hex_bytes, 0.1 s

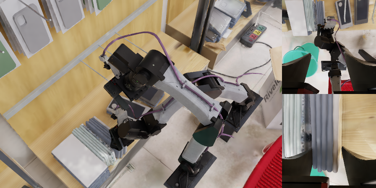R -110 1194 516, -71 66 25, 59 37 72, 67. L -39 836 519, -35 89 30, 67 1 74, 87. Camera 1274, 0 84 54, 100 0 0

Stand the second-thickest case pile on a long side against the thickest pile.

8087F87E07FA8088092BF800800800800800800000
